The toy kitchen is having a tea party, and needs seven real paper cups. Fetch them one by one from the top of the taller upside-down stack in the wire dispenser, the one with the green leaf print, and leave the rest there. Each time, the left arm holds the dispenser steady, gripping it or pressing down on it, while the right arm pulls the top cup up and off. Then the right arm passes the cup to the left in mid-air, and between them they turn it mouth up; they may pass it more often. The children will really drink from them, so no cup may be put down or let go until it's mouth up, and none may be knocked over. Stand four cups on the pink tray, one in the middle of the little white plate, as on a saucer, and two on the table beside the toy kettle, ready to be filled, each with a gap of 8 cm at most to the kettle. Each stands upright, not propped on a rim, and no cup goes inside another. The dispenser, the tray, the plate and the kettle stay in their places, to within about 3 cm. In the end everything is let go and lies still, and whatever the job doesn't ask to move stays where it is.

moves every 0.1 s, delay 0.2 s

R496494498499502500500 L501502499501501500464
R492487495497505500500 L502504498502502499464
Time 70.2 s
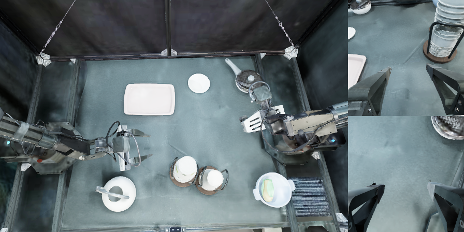C570 R576691315481587546407499463062 L482686288589543517516506401055

R481473490494510500500 L504507496503505498477
R472463486491513501500 L505510495504507497495
R458458480488514500500 L508512492503510496500
R447457476486513499500 L510513492501511496500
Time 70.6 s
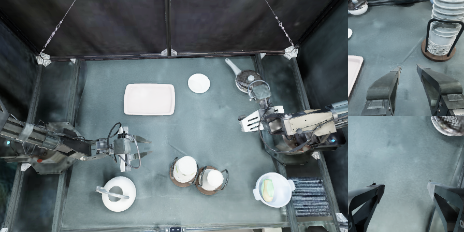C570 R571684311486589543404499471062 L483688286590541513510508401026

R438460472485511499500 L513513488499514497500
R435462472485509499500 L517511483497516498500
R433464471485507499500 L520507481495517498500
R432465471485506500500 L521505480495517499500
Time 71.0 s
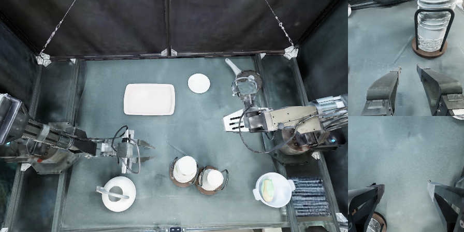C570 R552671300495596529401500484062 L486694281592540497494506400026

R432466471485505500500 L520503481496516500500
R433467471485504500500 L519503483497515501500
R439470472486502500500 L519503485499513501500
R445472475488501501500 L520503487500512501500
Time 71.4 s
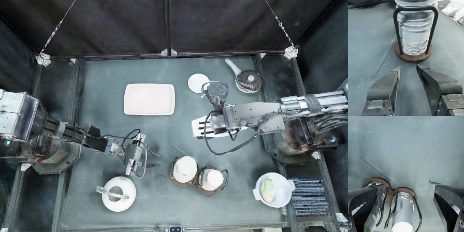C570 R529662288501599512401502490062 L492698274588541476475499403026

R459480477490500502500 L519502491501507500500
R470486478493499503500 L519501495501503499500
R483493482495500503500 L516499498
R492496485498500503500 L513498498
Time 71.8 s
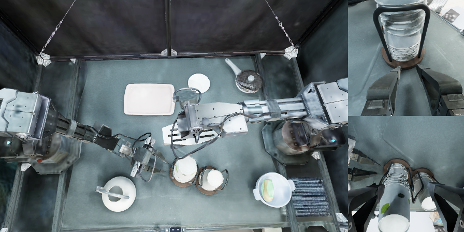C570 R513658278504600500401504490062 L498701270584543467465499407026

R497494490499500503500 L509496499
R498492494499500504500 L507494499
R499490498499500504500 L506493499
R500490498499501503500 L505493500
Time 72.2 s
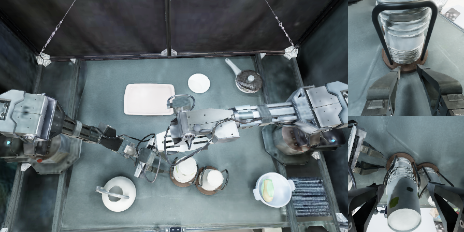C570 R512659275504600499401504489062 L500702269584543467464499407026

R501490498 L505494500
R501490499 L505493500
R500489499499500503500 L505493500
R500489499499500503500 L506493501
R500490499499500503500 L505493500
R500490499500500503500 L505493500
R500490500500500503500 L505493500
R500490500 L505493500
R500490500500500503500 L505493500
R500490500500500503500 L505494501
R500490500500500503500 L503495500
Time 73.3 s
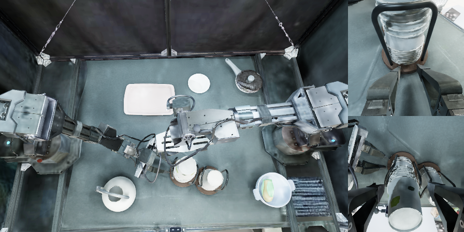C570 R512659275504600499401503490062 L500702269584543467464499407026

R500490500499500503500 L502496500
R500490500499500503500 L501496500
R500491500 L501496500
R500491500 L501496500
R500491500 L501496500
R500493500 L501496500
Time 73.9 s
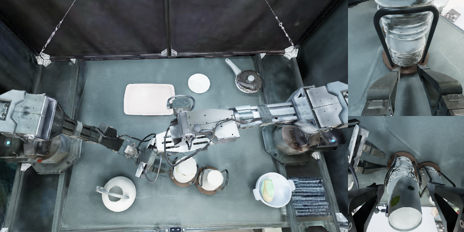C570 R512659275503600498401503490062 L501702269585542468465499406026

R500495500 L501496500
R500497501 L501496500
R500498501 L501497500
L501497500
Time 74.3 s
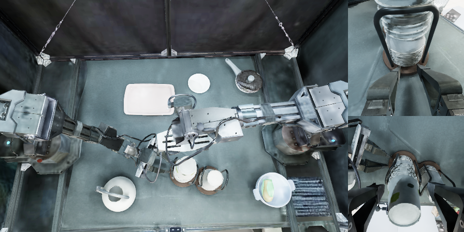C570 R512657275502600498401501490062 L501702269585542468465499406026

L501497500
R500499494 L502499500
R500500488 L504502499
R500501481501500501500 L505507499
R500501476 L505514498
R501502477501500501500 L502517499
R500503480 L499516500
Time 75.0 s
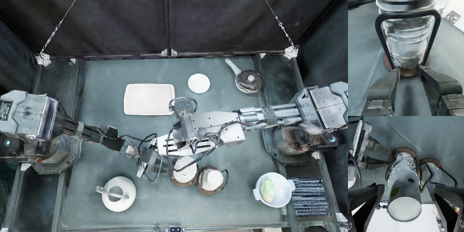C570 R513657270501600498401501490062 L502702269585541468465499406026

R500503486 L498513501
R500503490 L497511501
R500503494 L497509502
R499503498 L497509502
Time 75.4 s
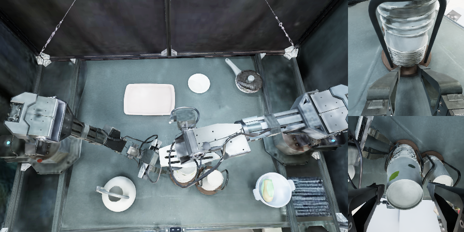C570 R513657264500600498400499490062 L503705269586540467465499406026

R499503499 L497509501
R499503499 L497509501
R499503499 L497509501
R499503499 L497509502
R499503499 L497509502
R499503499 L497509502
R499503499 L497509502
R500503499 L497509502
L497509502
